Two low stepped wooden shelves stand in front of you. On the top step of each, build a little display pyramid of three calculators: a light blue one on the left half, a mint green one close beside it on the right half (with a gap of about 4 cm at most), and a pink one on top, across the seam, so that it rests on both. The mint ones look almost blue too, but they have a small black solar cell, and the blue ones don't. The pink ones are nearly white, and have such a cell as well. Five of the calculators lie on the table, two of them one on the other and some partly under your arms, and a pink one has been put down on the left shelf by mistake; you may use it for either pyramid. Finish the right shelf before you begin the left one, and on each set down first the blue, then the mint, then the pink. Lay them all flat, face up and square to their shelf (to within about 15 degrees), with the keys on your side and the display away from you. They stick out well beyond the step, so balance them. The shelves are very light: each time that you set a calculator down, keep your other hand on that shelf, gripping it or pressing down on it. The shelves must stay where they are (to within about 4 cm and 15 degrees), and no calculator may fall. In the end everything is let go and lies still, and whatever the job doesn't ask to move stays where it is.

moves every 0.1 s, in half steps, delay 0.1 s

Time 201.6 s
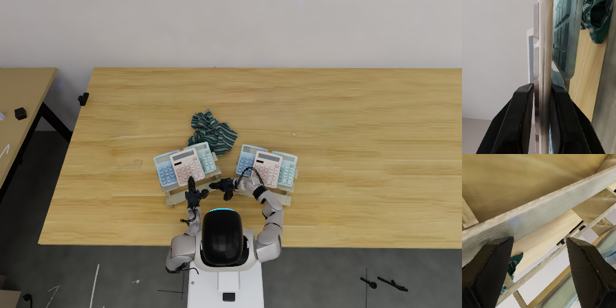C559 R475782378423559525437438453045e539743335 L452762379486492599496600508012e443765291

R505516491497500493500 L496504500
R505516491497500493500 L496504500
R505516491497500493500 L496504500
R505516491498498495500 L496502502
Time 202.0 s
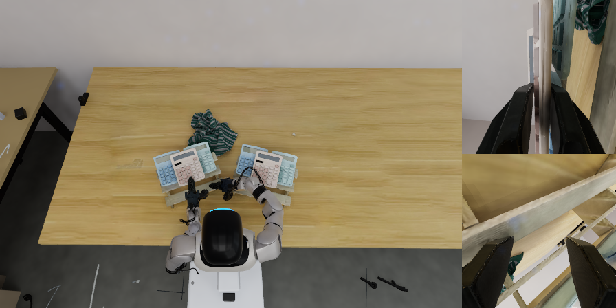C559 R475782378423559525437439453045e539743335 L452762379486492599496600508012e442765291

R505516491496498495500 L496502502
R505516491496498495500
R505516491496500495500
R505516491498498495500
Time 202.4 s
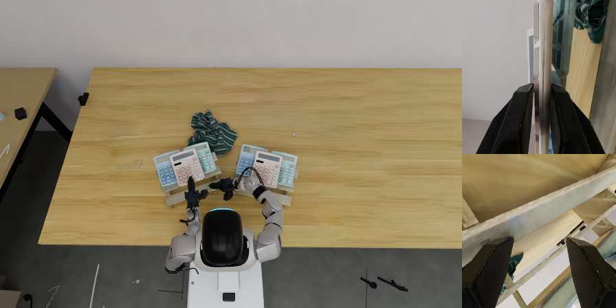C559 R475782378423559525437438453045e539743335 L451762379486492599497600507012e442765291

R505516491498498495500
R505516491497500493500
R505516491497500493500
R505516491498500495500
R505516491496500495500
R505516491496498495500
